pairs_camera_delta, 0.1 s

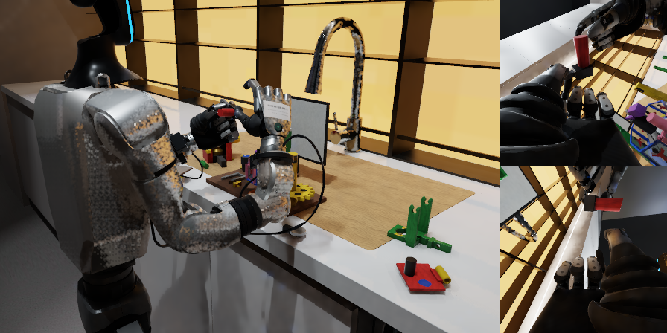R -12 -127 777, -61 -41 67, -37 90 21, 32, tips -7 -72 142, -6 -120 144, 3 -82 91, 19 -84 92, 32 -91 85. L -46 -129 846, 38 -63 -68, 78 -18 60, 7, tips 0 92 134, 0 114 136, 6 89 85, 19 95 84, 32 100 78. Camera 378, 0 -94 -33

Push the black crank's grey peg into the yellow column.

R: position x=+0 y=+0 z=+0 rotation rx=+0.0 ry=+0.0 rz=-0.1 grip=-2 thumb thumb_x=+0 thumb_y=+0 thumb_z=+0 index index_x=+0 index_y=+0 index_z=+0 | L: position x=+3 y=-9 z=-6 rotation rx=-10.3 ry=+2.9 rz=-0.6 grip=-7 thumb thumb_x=+0 thumb_y=+0 thumb_z=+0 middle middle_x=+0 middle_y=+0 middle_z=+0 ring ring_x=+0 ring_y=+0 ring_z=+0
